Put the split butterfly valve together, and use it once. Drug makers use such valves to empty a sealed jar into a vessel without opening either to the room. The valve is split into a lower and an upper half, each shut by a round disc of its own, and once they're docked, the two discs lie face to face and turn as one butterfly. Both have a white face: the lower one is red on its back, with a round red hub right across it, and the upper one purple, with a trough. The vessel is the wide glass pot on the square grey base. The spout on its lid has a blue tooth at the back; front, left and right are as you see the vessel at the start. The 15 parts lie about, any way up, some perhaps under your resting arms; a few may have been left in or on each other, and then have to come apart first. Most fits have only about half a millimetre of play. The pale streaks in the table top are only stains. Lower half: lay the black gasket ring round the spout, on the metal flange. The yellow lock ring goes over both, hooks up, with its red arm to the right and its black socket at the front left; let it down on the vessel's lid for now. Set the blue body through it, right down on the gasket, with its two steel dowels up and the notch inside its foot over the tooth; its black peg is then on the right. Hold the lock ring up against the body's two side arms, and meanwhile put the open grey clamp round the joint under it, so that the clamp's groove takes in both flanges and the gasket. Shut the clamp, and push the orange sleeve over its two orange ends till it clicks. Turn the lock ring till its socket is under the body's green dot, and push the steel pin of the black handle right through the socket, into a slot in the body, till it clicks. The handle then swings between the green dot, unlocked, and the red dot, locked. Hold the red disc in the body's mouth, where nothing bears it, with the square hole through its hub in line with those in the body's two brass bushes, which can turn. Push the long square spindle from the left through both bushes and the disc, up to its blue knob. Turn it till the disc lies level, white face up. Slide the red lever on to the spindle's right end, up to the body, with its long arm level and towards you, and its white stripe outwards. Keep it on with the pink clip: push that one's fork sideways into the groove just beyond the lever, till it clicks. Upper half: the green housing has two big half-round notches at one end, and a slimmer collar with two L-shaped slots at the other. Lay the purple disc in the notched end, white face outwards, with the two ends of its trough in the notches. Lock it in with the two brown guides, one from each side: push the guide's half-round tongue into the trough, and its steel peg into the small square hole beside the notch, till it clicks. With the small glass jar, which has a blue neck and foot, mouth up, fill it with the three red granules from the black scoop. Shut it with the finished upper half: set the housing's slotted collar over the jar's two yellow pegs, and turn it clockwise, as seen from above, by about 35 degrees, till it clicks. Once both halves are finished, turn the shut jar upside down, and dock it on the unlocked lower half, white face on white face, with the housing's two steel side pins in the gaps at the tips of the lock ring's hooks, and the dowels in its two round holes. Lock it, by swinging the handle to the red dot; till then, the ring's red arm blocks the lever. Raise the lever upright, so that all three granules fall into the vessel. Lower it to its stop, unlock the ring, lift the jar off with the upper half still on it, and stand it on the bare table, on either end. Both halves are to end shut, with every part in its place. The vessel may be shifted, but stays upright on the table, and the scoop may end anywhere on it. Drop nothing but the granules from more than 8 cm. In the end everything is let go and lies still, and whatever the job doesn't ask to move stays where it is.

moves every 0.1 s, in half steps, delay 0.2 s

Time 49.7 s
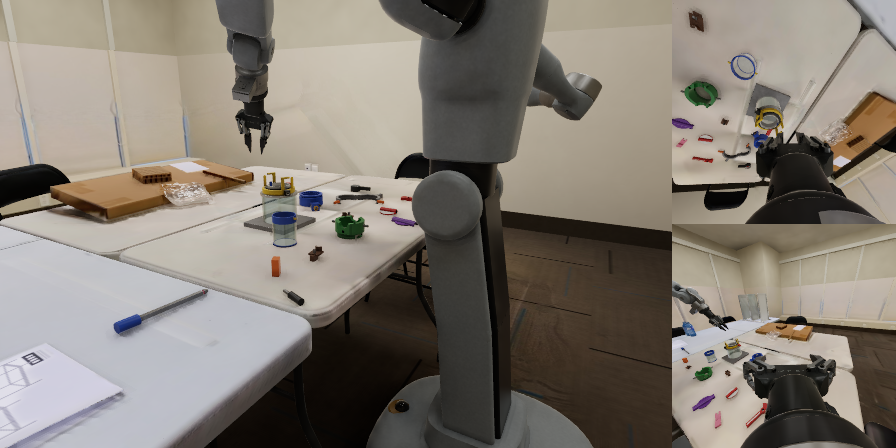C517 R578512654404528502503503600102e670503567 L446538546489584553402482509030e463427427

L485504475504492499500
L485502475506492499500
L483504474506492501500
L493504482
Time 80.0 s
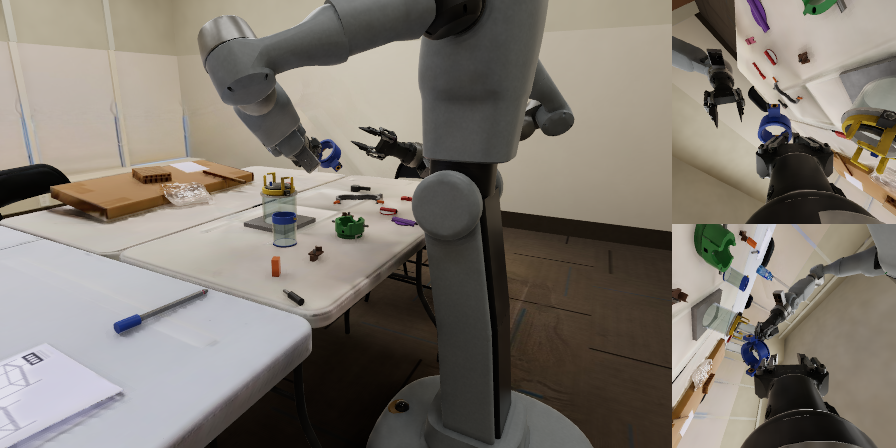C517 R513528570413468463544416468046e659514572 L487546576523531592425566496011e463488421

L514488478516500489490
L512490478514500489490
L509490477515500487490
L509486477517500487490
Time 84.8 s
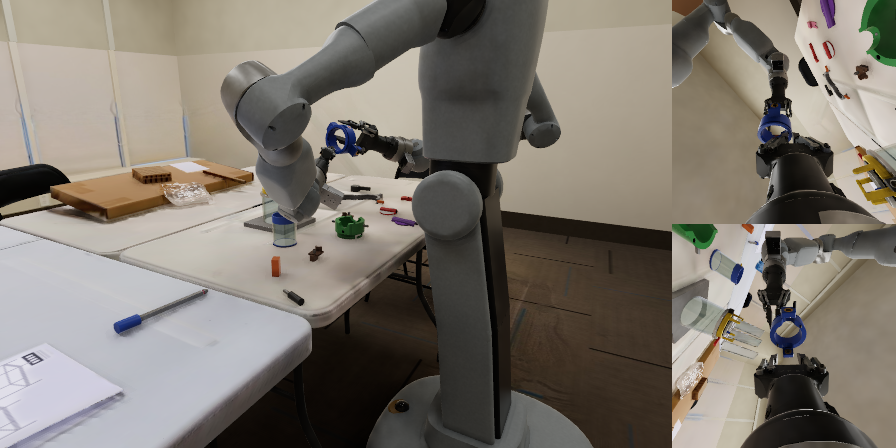C517 R498523564413467463545417467046e650523572 L498534556526477594455583533010e475502408

R489494494
R487492493
R493494495502500502460
R497496495502500502460
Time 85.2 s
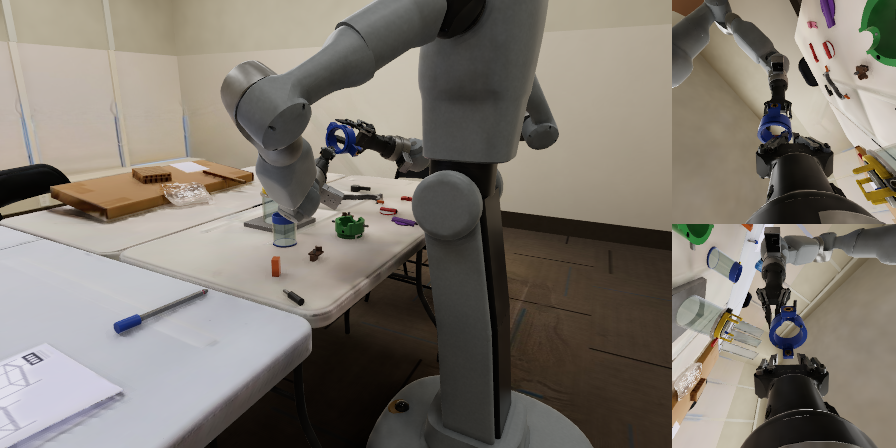C517 R496522563413467463545417467046e649524572 L498534556526477594455583533010e475502408

R498498498500500500466
R498500500500500500474
R498500500500500500474
R500500500500500500474
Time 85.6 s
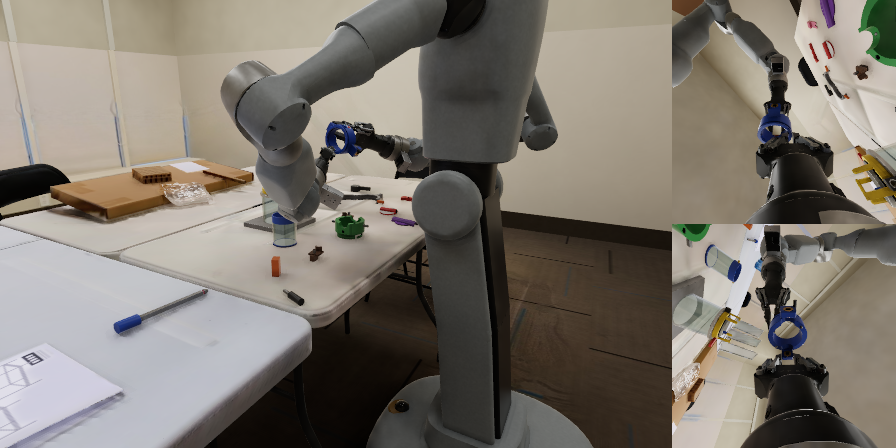C517 R496522562413467463546418466026e648525571 L498534555525477594455583532010e475502408

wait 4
L500500500500500500514
L500500500500500500513
L500500500500500500511
L500504502
L500504502
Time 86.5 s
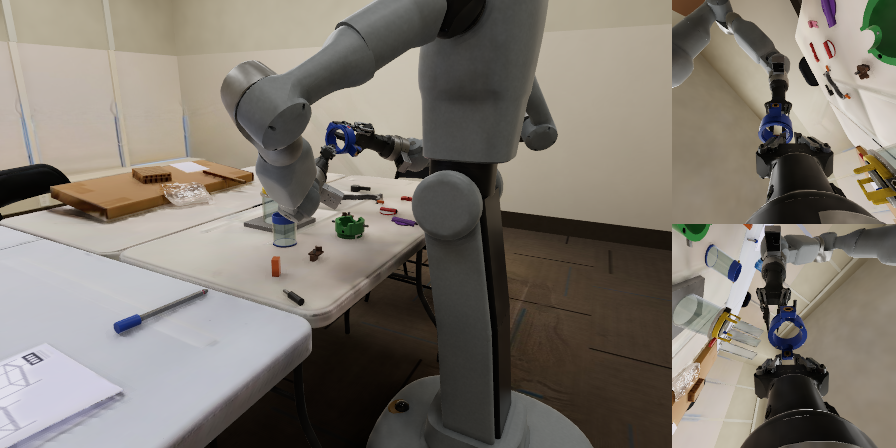C517 R496522562413467463546418466026e648525571 L498534555526477594455583533021e475502408

L498504500
L496504499
L496504499
L496504499
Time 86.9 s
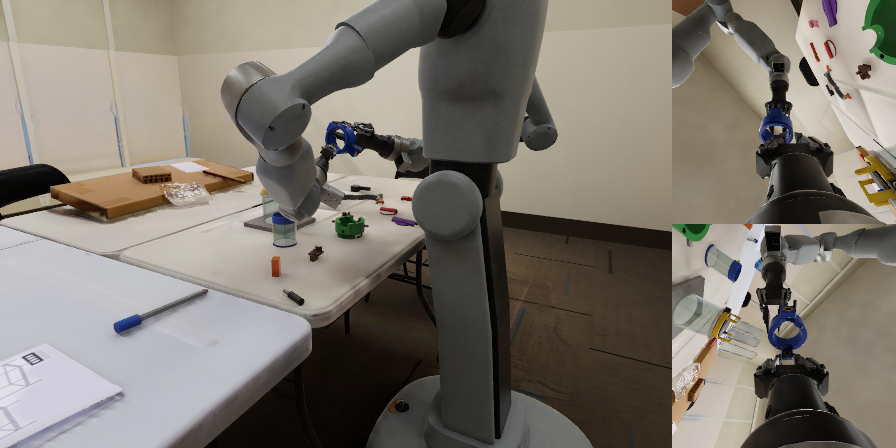C517 R496522562413467463546418466026e648525571 L498534556526477594455583533022e475502408

L496504499
L498504500
L498504500
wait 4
L498504487
L494506476
L493510472
L497510475
L495504475
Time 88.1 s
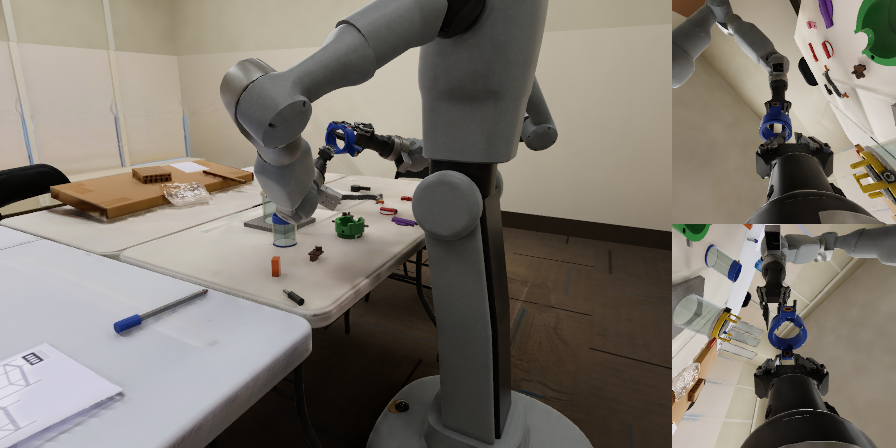C517 R496522562413467463546418466026e648525571 L497534553525477594454583533022e475501406

R502502502 L493498474
R504502503 L493492474
R504502503502498498490 L493490474
R506502503 L491490474
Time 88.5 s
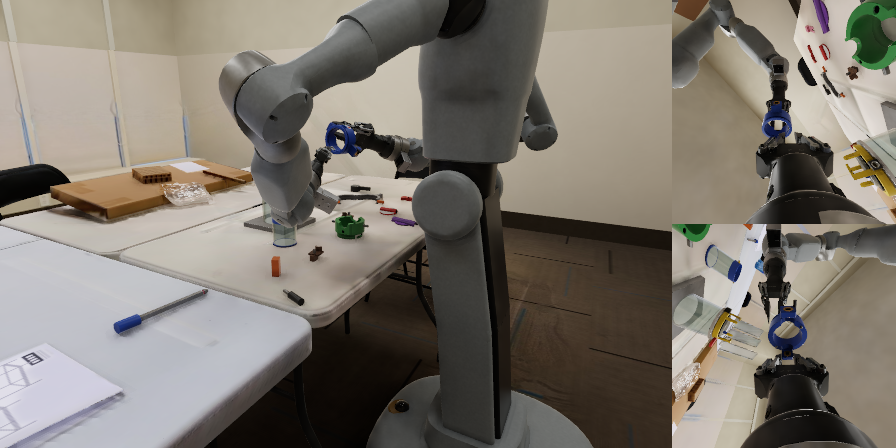C517 R496522562413467463546418466026e648524571 L495535548525477594454583532022e476499402

R506500503 L490490476
R504500501 L492490480
R498502500504498501490 L492486480
R494504497508496500490 L490482480
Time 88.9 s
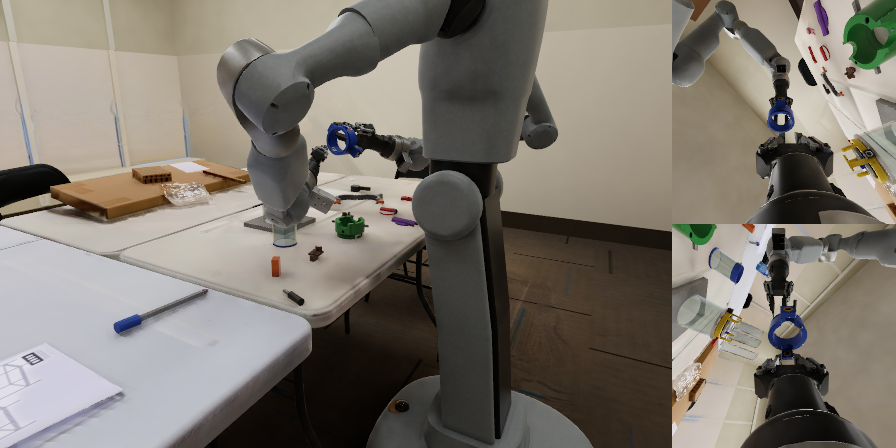C517 R496522563413468462545418466026e649524572 L493533543525477594454583532022e476495399

R491502496510496500490 L488480479
R491502496510494500490 L490480480
R490502498509494498490 L490482480e510490480
R490502498509496498490 L490482480e512490480
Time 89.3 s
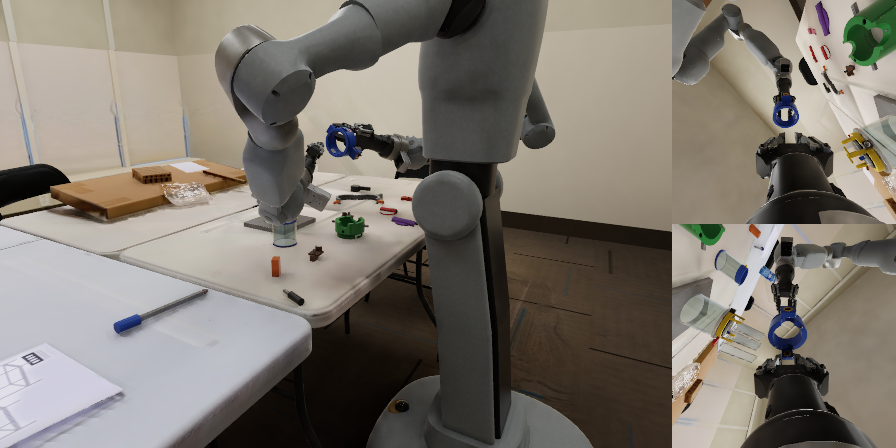C517 R495523562414470458546420462026e647524574 L490530538525477594454583532022e477492395

R491502496510496500490 L490484478
R494500497506496499490 L494488487
R492500498506496499490 L494488487
R491502496508496500490 L493484482
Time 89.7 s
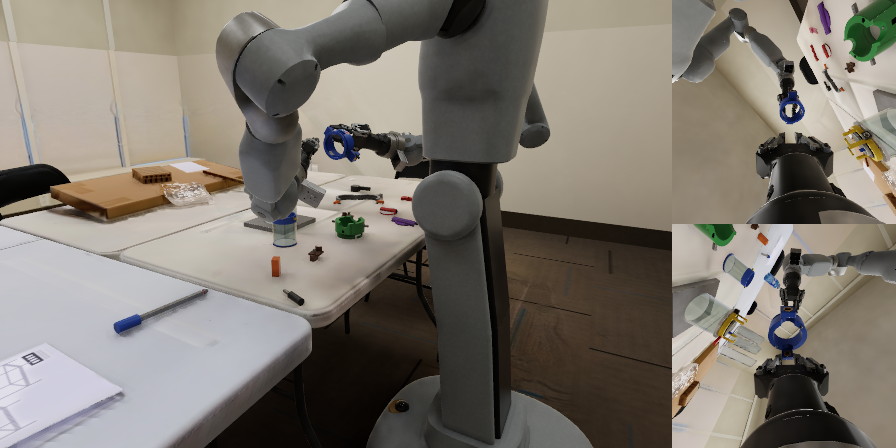C517 R494524561415474454546422459026e645523577 L488528534525477594454583532022e479489391

R490502498508494500490 L488482479
R490502498509494498490 L488480479
R488502498511496498490 L488480479
R489502496511496498490 L488482479
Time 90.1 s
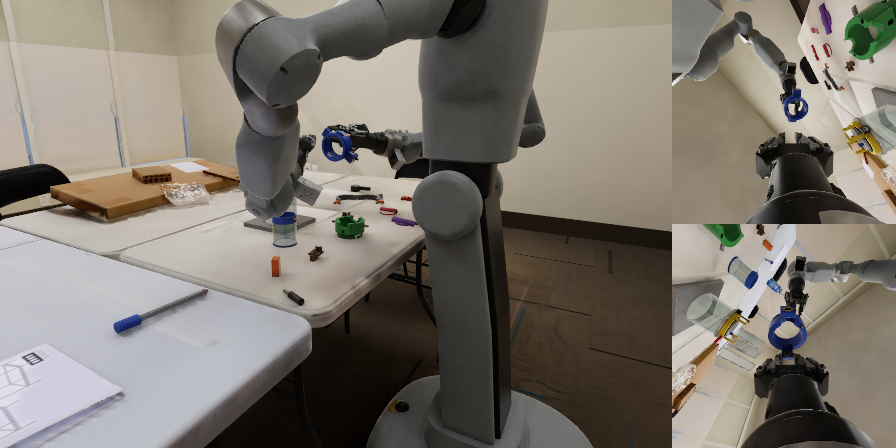C517 R492525560416478450547423456026e643523580 L486525530525477594454583532022e480486389

R491500494508494500490 L490482480
R494498499506496499490 L494486487
R487504495513492498490 L499492496
R477508491521488496490 L502496500
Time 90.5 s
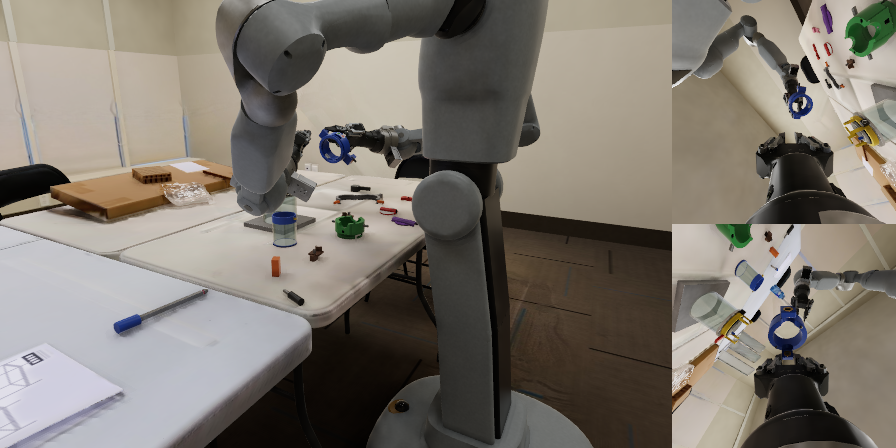C517 R490526560418482446547426452026e640523583 L483522526525477594454583532022e481483386

R477502493521490498490
R476504495523490498490
R475510491523488496490
R474504495521490498490
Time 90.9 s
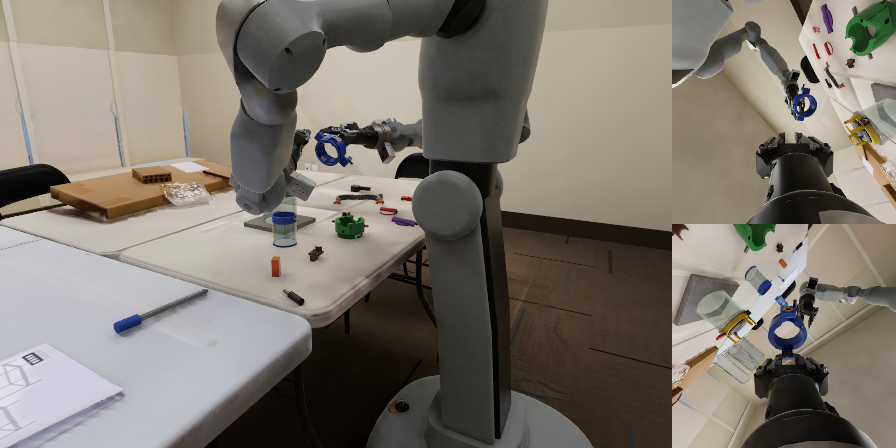C517 R487528558422492438549432446026e635522588 L483522526525477594454583532022e481482385

R475504493521488496490
R475508491523488496490
R474502495523490498490
R477506491521488496490e459476541
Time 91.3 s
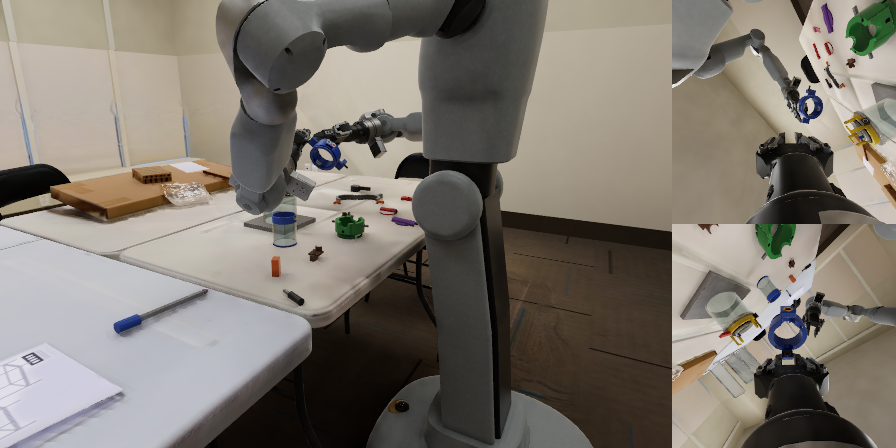C517 R482530556427505432552440440026e628521594 L483521526525477594454583532022e481482385

R475506491523488496490e455472544
R476506495523490496490
R477506493523488498490
R473506493523488496490
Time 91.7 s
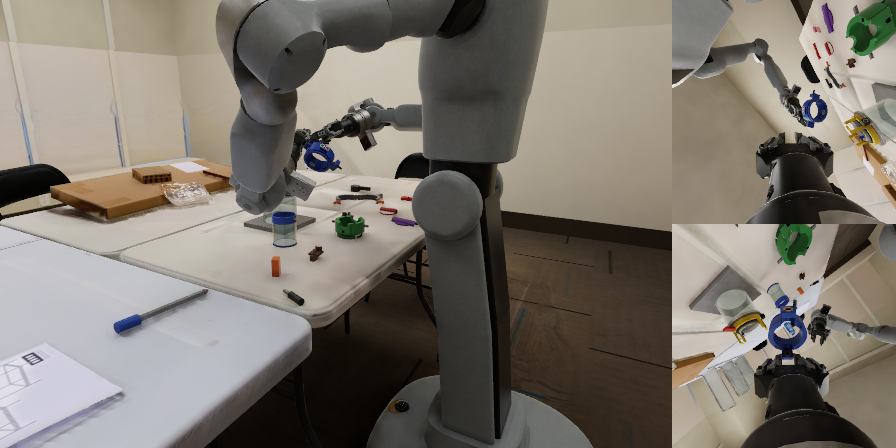C517 R477532554433518428556448435026e619517601 L483521526525477594454583532022e481482385

R473502491519490498490e451472533
R476502489521488498490e450466535
R477510493525488495490
R475502493521488496490
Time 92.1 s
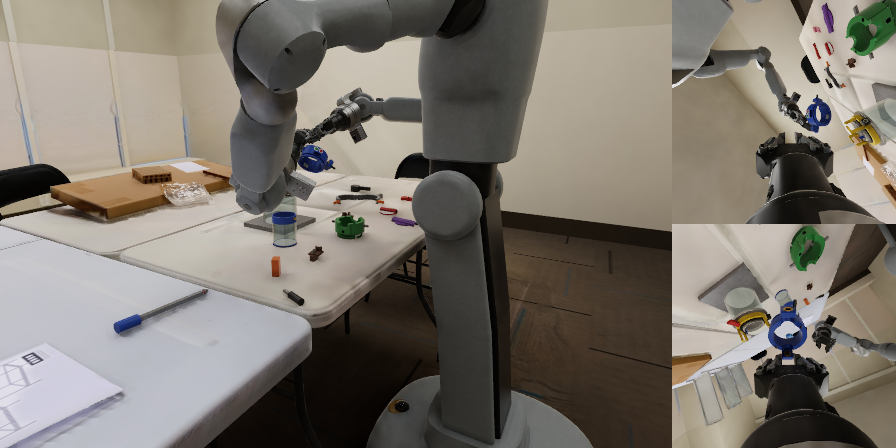C517 R473534552439531427560458432026e610514606 L483521526525477594454583532022e481482385

R474502489521488498490
R473506491523488498490e444460528
R476502489521488498490e448452528
R474504495523488496490
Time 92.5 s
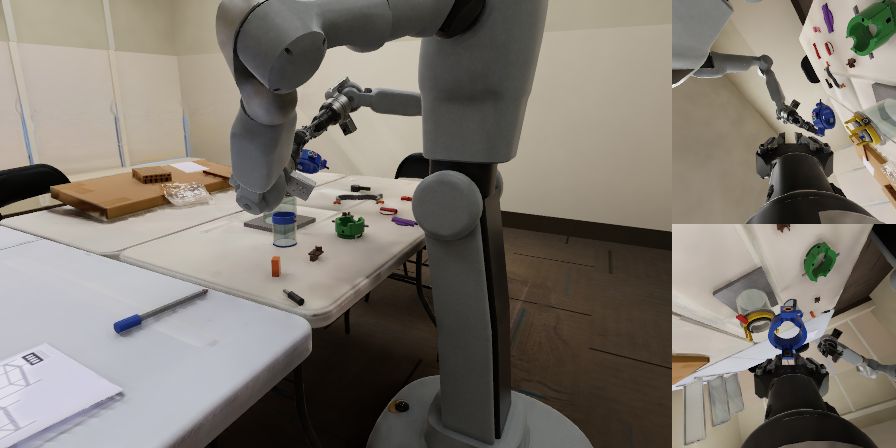C517 R468536551447545429565467431026e599509611 L483521526525477594454583533022e481482385

R473508495525488497490
R476504489521490498490
R476504489521490496490e444452516
R476506489523488496490e438440516
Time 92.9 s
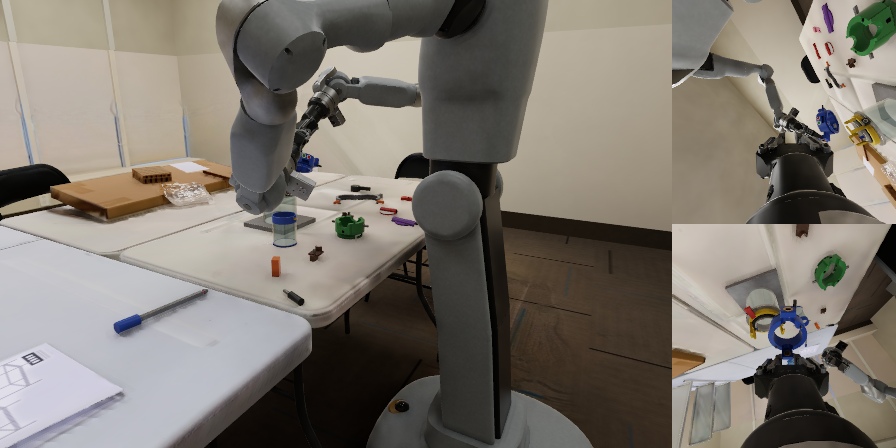C517 R464538550454558433570477432026e588501614 L483521526525477594454583533022e481482385

R474504495523488496490
R476506495521490496490
R479504492517490497490
R481502492517490497490e453450503
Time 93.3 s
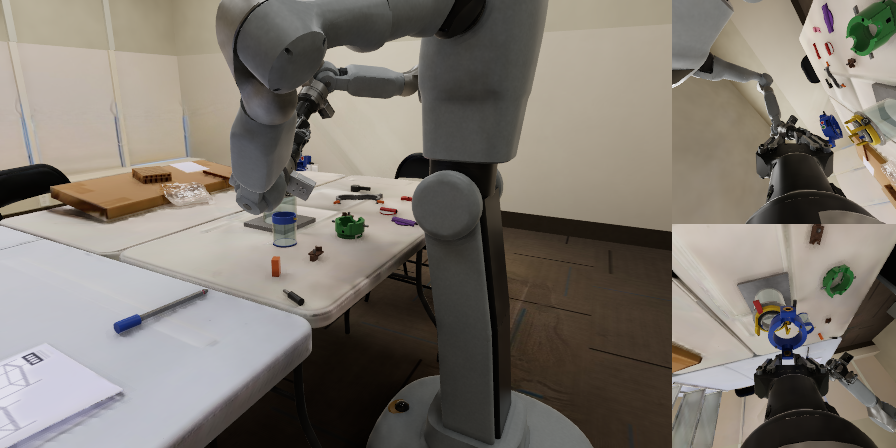C517 R459540548460569440574486435026e577493616 L483521526525477594454583533022e481482385

R481504494515492497490e456444504
R486500499510496500490
R488502500508498500490
R488504498511496498490
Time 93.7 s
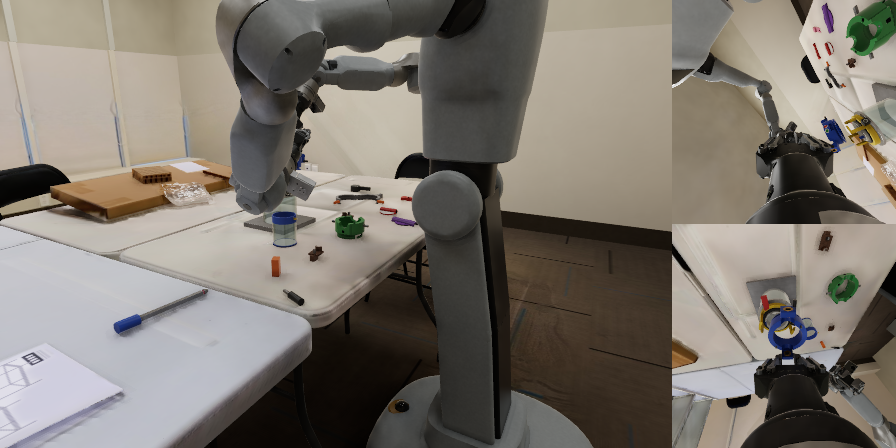C517 R456541547465576445578491438026e569485616 L483521526525477594454583533022e481482385

R487500495513494498490e466450497
R487500495511494498490e469444500
R487502502510496500490
R488502500508496500490
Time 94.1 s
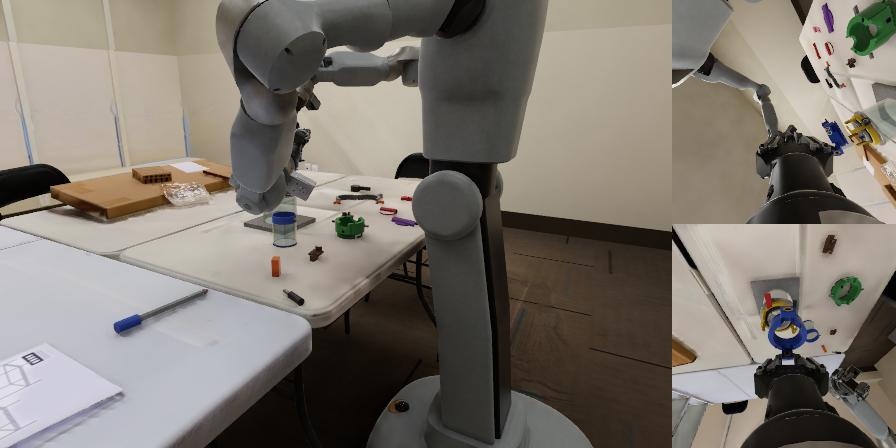C517 R454542546468580449580494440026e564479616 L483521526525477594454583533022e481482385

R490500498508496500490e478464496
R492500498506498499490e480458496
R491504502506498499490
R494506501506498499490
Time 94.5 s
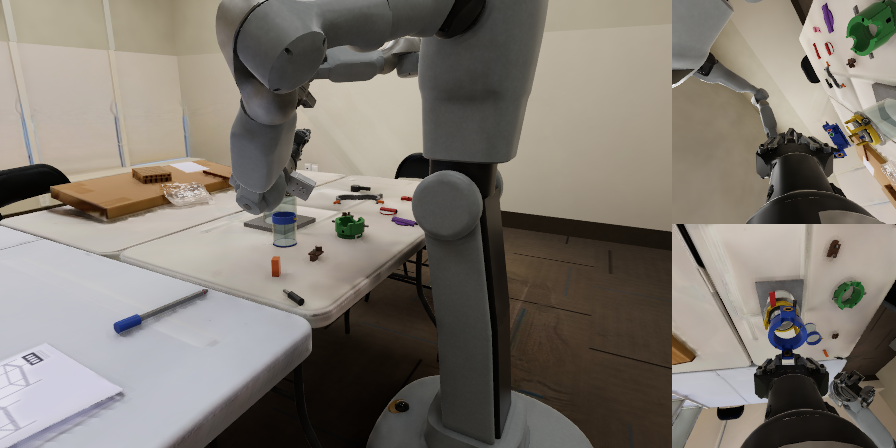C517 R453543545470583453581497442026e559473615 L483521526525477594454583533022e481482385

R492504498
R492504498504498501490e483466495
R494506501506498499490e481458494
R493506505508496500490
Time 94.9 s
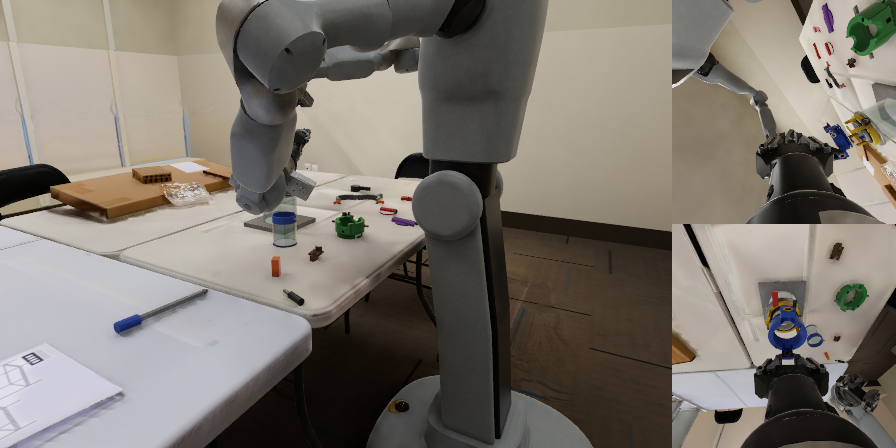C517 R452544545471584455582498443026e557470614 L483521526525477594454583533022e481482385

R492504500
R496504499
Re491474496
Re493474497
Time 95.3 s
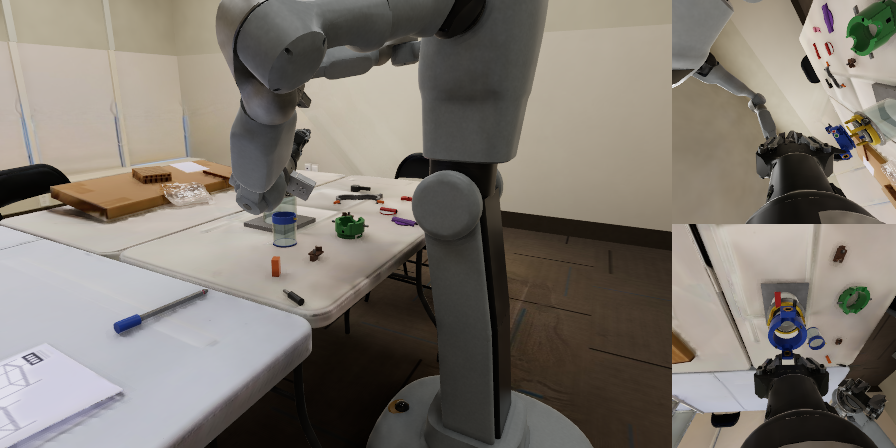C517 R451546545472586457583500444026e554465613 L483521526525477594454583533022e481482385

R497498506
R496496501
R496496499
R496496499
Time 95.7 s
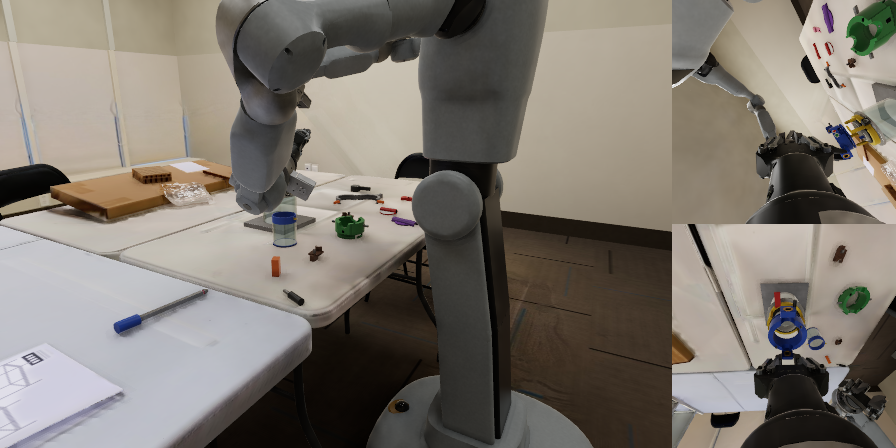C517 R451546545472586457583499445026e554462613 L483521526525477594454583533022e481482385

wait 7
R500500498502500498490
hold
R502502498
R504504501e496472497
R502506500e495466495
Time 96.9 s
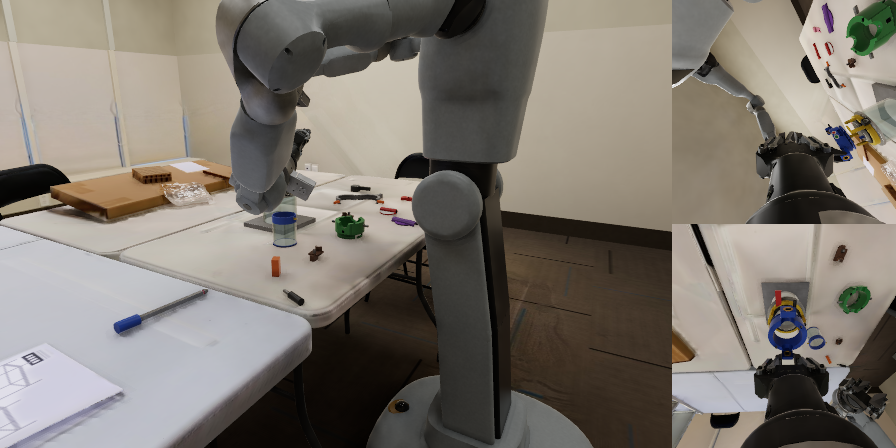C517 R450546545472586458583500445026e553461612 L483521526525477594454583533022e481482385

R501508504
R502510502
R502510502
R502510500e495480495
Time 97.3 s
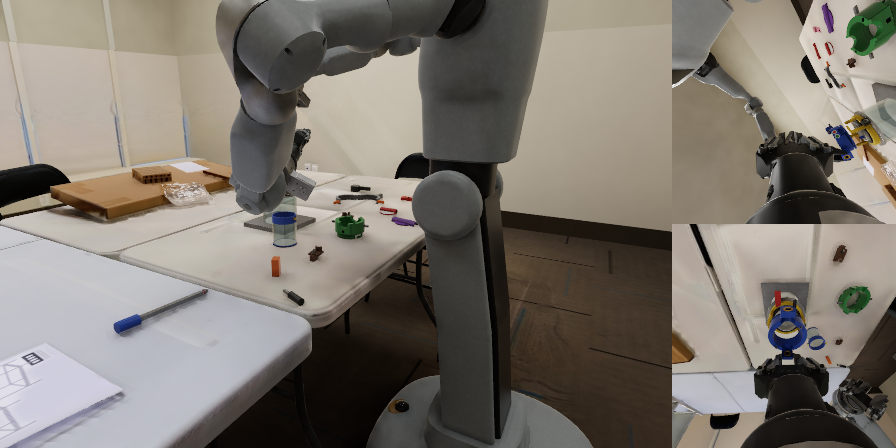C517 R450546545472587458583500445026e552457612 L483521526525477594454583533022e481482385

R502510500e493474495
R501512504
R500514502
R502516500
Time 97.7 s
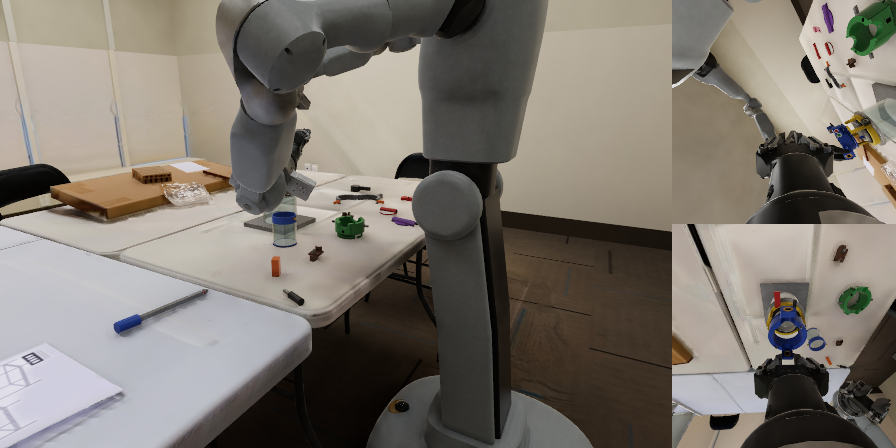C517 R451548545472587458583500445026e551455611 L483521526525477594454583533022e481482385

R502518500e493490495
R502520500e491486492
R501516504
R502514502
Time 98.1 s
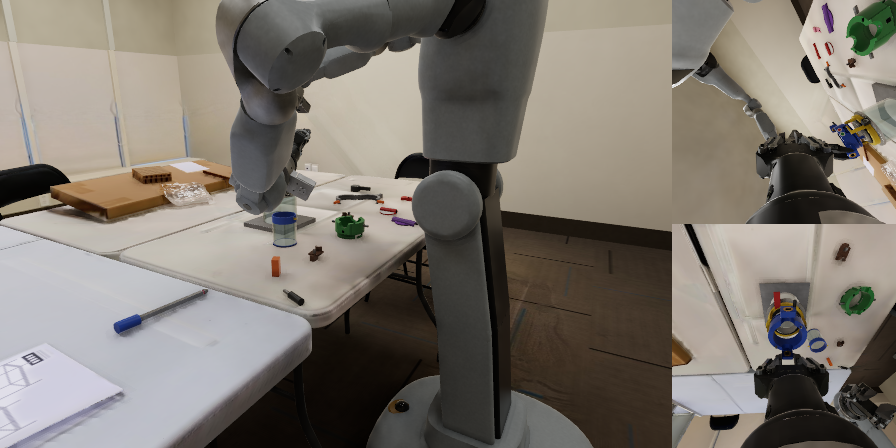C517 R451550544472586458583499445026e550454610 L483521526525477594454583533022e481482385

R500516502
R502514500
R502512500e495490495
R502510500e493486495
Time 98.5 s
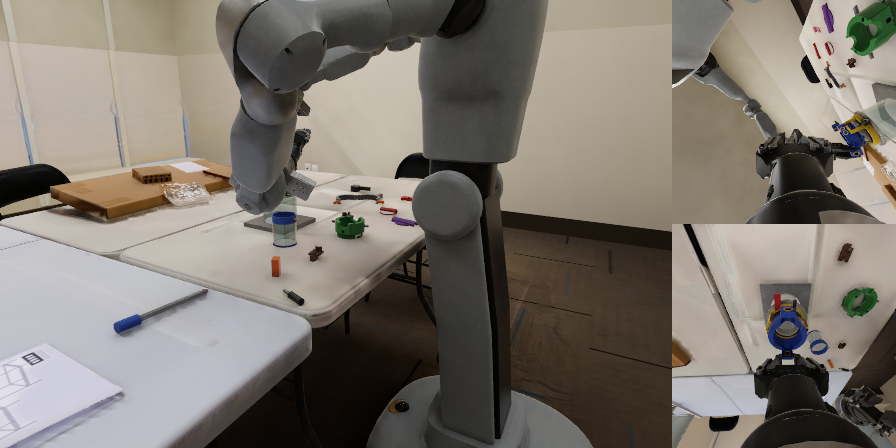C517 R450553545472587458583500445026e549454610 L483521526525477594454583533022e481482385

R502510502
R500508502
R500508500
R502510500
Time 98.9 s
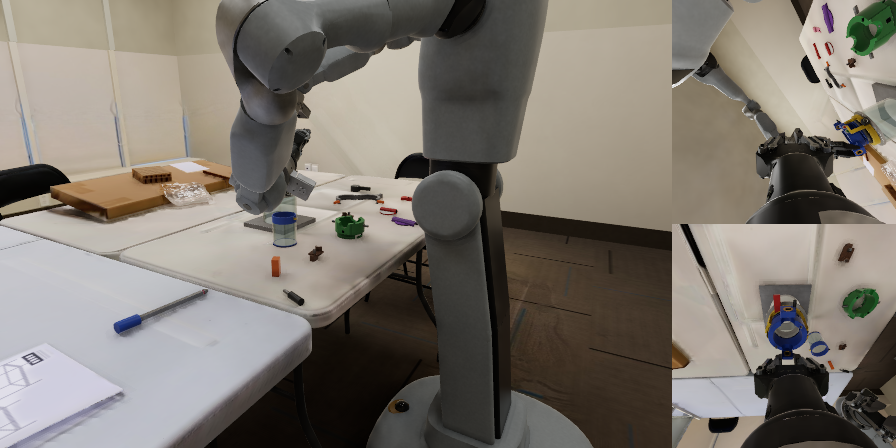C517 R451554545473587458583500445026e549452609 L483521526525477594454583533022e481482385

R502510500
R502508500
R502506502e497492495
R502506502e497490495
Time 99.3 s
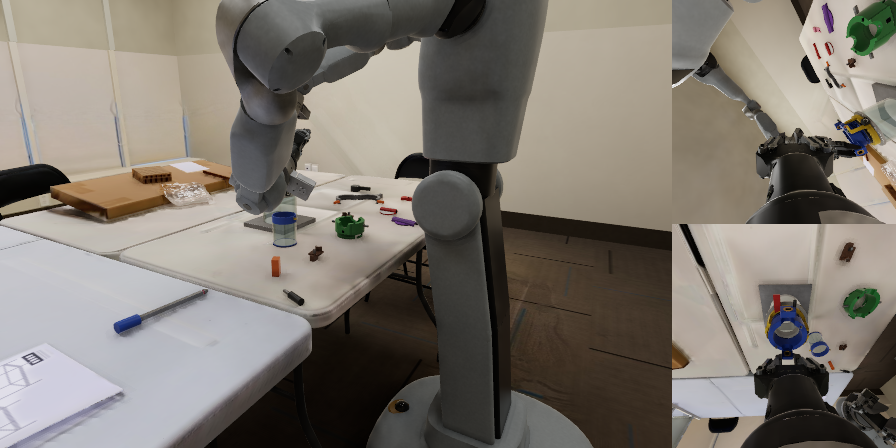C517 R451555545472587458583500445026e548453609 L483521526525477594454583533022e481482385

hold
hold
hold
hold
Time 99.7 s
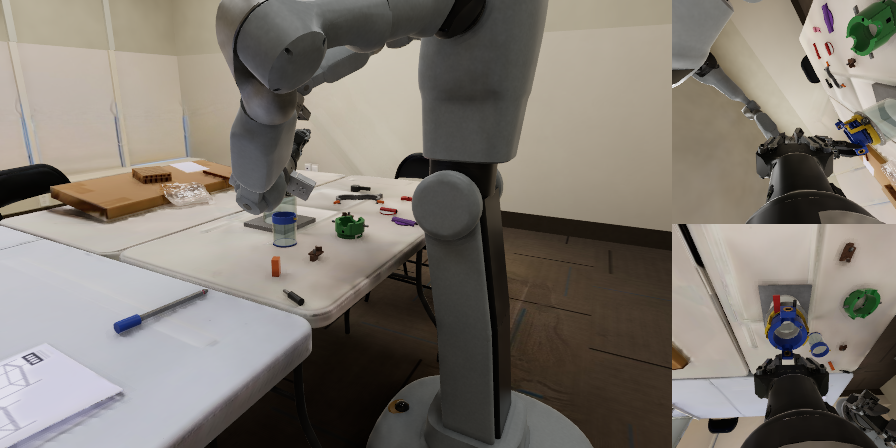C517 R451555545473587458583500445026e548451608 L483521526525477594454583533022e481482385

R500502502500500500520
R500500502500500500520
R500500500500500500518
R502500498500500500506
R502502498
hold
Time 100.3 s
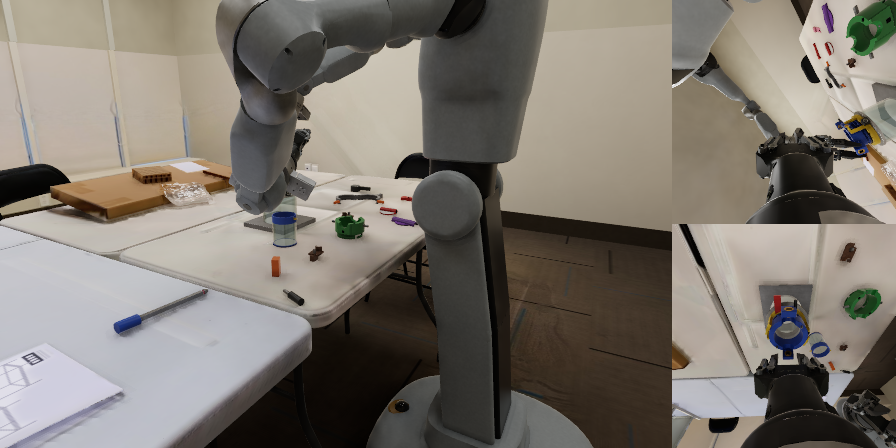C517 R450555545472587458583500444044e548451608 L483521526525477594454583533022e481482385

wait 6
R508476512
R516452523
R518436532496510497486
R519438530493518493486
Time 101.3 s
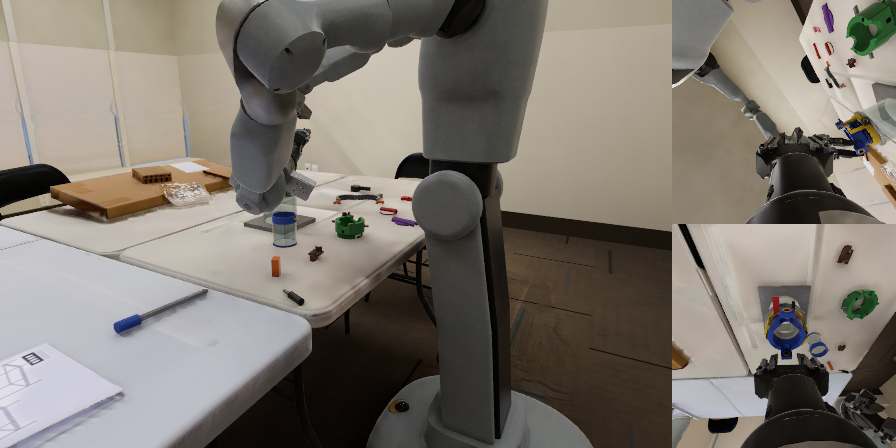C517 R452553546473587458583499445045e550450609 L483521526525477594454583533022e481482385

R517456526490526490490
R514466521488532488500
R518476522488534488500e527472509
R518478522486534487500e527464505
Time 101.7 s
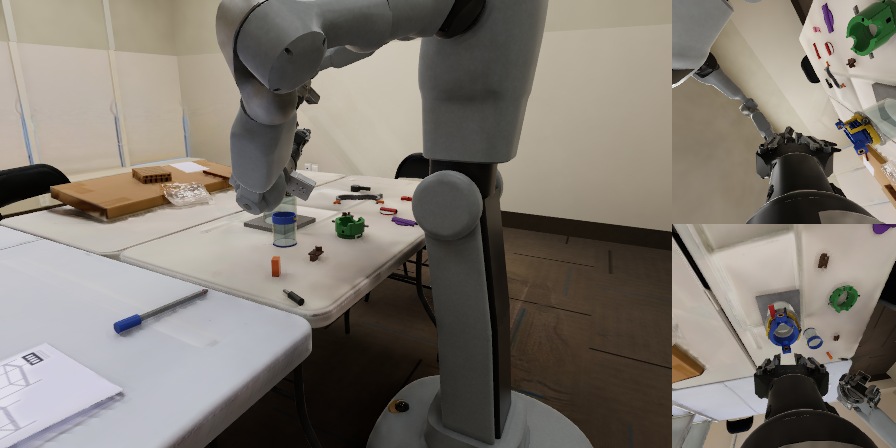C517 R456543552472586458573491432032e557445613 L483521526525477594454583533022e481482385

R522486533489532486500
R524490533489532486500
R527492530488534488500
R529494528486534487500e535474507
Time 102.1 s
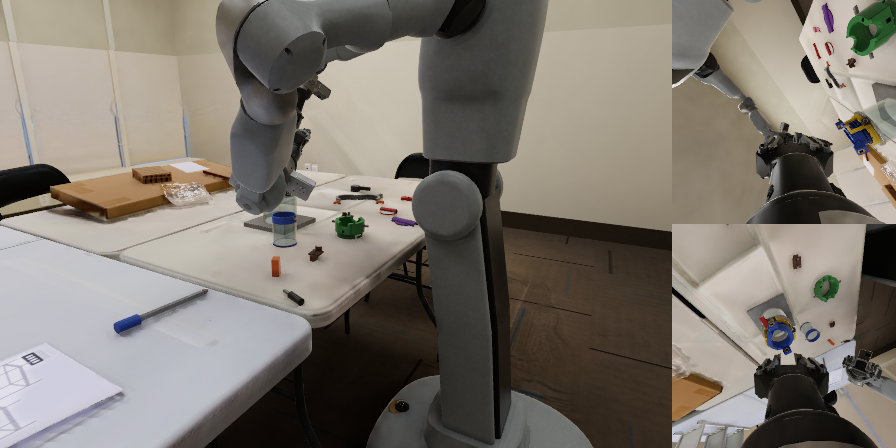C517 R460540557470585456552477418032e563442616 L483521526525477594454583533022e481482385

R533500531485532485500e532466504
R531502541489532486500
R533506541489534486500
R537510538487534485500e538480505
